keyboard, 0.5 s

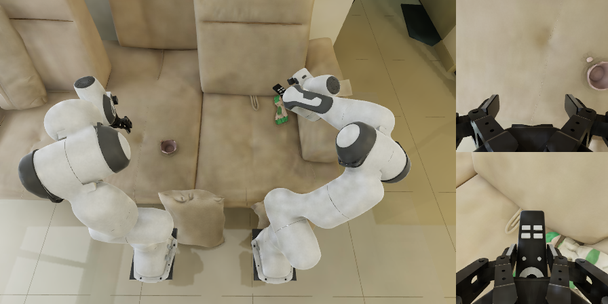R 305 994 857, -31 78 55, 80 -11 60, 39. L -475 1011 629, 0 100 0, 98 0 20, 85. Camera 1194, 2 88 47, 100 -2 0

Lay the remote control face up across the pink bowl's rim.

R> a57 f11 s20 q4 j1 x39
